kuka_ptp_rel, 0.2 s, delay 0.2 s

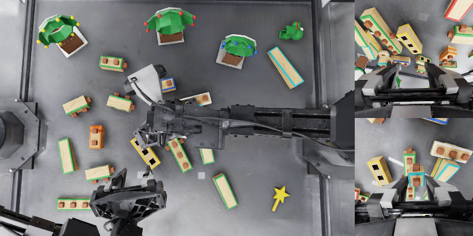R joints -3 26 -9 -1 74 56, 32 0 92, 0 -3 -100, 52 -86 2, 31. L joints -29 19 5 32 83 40, -82 79 121, 57 -3 -82, -18 97 -17, 52. Camera -7 -11 712, 9 -1 -100, 2 -100 1

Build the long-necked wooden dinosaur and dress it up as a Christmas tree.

R: PTP_REL {A1 -0.02, A2 0.16, A3 0.54, A4 -0.08, A5 -0.85, A6 0.31}
R: GRIP(0.0)
L: PTP_REL {A1 -0.18, A2 0.19, A3 -0.15, A4 0.42, A5 0.22, A6 0.10}
L: GRIP(51.9)
